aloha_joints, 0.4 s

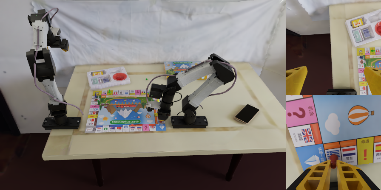R joints 84 57 23 -46 1 0, 17 -197 32, 2 18 -98, 99 -11 0, 8. L joints 12 76 99 -85 7 12, 270 389 329, 48 -1 -87, -3 -100 0, 94. Camera -917 -80 923, 79 -1 -61, -1 -100 0
[0.214, 1.320, 1.720, -1.479, 0.125, 0.215, 1.00, 1.460, 0.986, 0.398, -0.809, 0.013, 0.006, 0.09]

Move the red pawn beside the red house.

[0.214, 1.320, 1.720, -1.479, 0.125, 0.215, 1.00, 1.467, 0.954, 0.504, -0.955, 0.014, 0.019, 0.02]
